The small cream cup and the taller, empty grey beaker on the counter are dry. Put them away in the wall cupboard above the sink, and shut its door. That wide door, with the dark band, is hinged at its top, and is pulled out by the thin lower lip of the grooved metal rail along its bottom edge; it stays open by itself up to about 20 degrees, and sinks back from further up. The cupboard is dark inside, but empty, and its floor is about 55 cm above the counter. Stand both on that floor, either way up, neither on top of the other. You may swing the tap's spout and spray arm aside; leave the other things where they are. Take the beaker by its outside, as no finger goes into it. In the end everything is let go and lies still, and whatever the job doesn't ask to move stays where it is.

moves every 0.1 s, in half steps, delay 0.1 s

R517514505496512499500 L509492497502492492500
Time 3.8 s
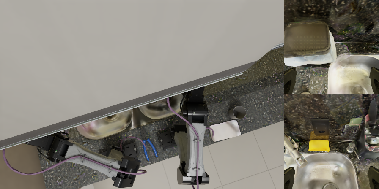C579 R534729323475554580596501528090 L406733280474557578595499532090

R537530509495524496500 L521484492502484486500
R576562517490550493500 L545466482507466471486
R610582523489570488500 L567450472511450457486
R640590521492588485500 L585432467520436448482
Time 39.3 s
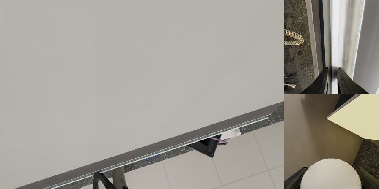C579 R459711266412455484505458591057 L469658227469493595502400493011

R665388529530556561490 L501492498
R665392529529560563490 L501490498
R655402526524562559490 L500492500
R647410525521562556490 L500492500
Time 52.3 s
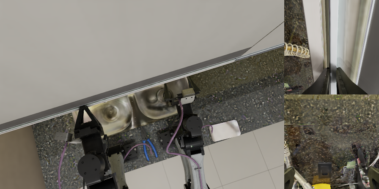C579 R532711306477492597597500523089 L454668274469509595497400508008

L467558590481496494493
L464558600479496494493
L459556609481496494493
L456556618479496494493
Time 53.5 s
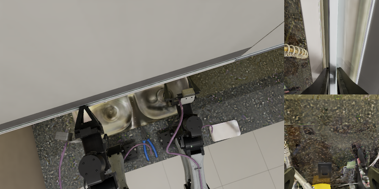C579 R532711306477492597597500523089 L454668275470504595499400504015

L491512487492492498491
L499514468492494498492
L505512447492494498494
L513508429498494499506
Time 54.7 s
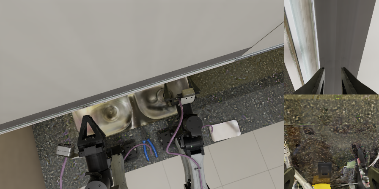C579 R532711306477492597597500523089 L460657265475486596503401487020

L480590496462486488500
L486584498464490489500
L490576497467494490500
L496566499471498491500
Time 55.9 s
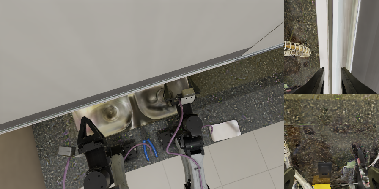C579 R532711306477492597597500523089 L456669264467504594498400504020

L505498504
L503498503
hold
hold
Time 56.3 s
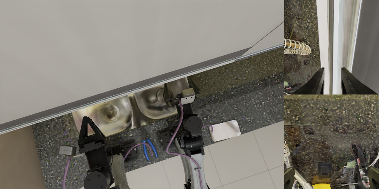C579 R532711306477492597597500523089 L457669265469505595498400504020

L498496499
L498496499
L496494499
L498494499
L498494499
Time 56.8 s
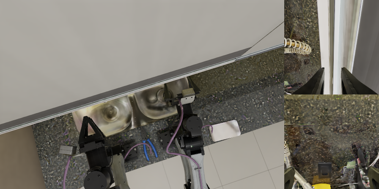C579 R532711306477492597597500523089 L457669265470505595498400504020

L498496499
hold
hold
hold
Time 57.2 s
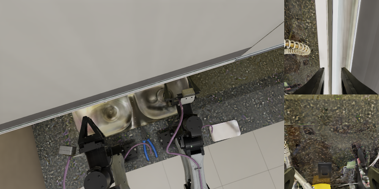C579 R532711306477492597597500523089 L457668265468504595499400503020

hold
hold
hold
hold
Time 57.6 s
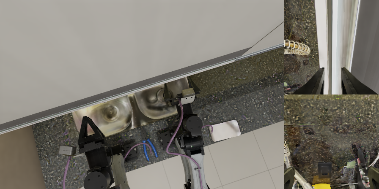C579 R532711306477492597597500523089 L457668265468504595499400503020

hold
hold
hold
hold
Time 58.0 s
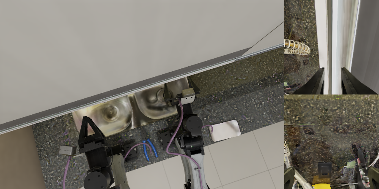C579 R532711306477492597597500523089 L457668265469504595499400503020

hold
hold
hold
hold
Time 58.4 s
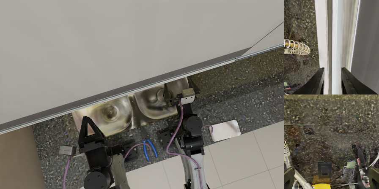C579 R532711306477492597597500523089 L457668265469504595499400503020

done
